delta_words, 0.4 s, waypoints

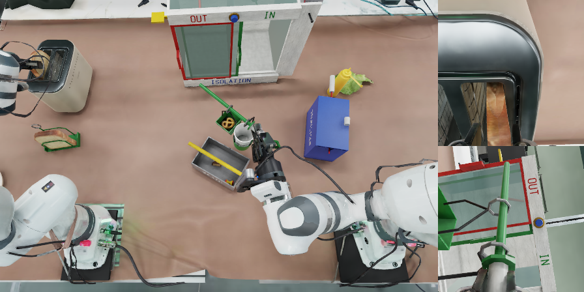R 105 727 308, -20 5 98, 17 -98 8, 18. L -715 829 623, 1 83 56, -100 0 2, 28. Camera 1037, -1 94 33, 100 1 0

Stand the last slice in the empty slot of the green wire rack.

R right 0 close 18 L right 6 down 2 away 1 tipaway 1 close 12
